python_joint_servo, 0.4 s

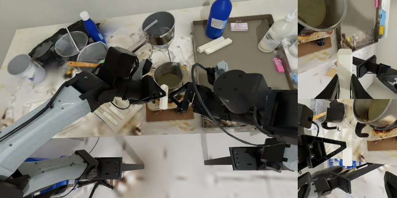R joints 64 55 50 -33 4 76, 161 -47 286, 45 64 -62, -8 -66 -75, 98. L joints -38 78 58 -34 28 -46, 212 25 237, 9 -70 -71, -10 -71 69, 17. Camera -8 8 727, 39 10 -92, -5 -99 -14
right.servo_j([1.110, 0.968, 0.875, -0.579, 0.075, 1.319])
right.gripper.move(0.098)
left.servo_j([-0.657, 1.360, 1.021, -0.599, 0.496, -0.807])
left.gripper.move(0.017)

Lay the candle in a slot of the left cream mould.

right.servo_j([0.872, 0.765, 0.827, -0.814, -0.110, 1.140])
left.servo_j([-0.522, 1.334, 1.097, -0.803, 0.575, -0.601])
left.gripper.move(0.003)
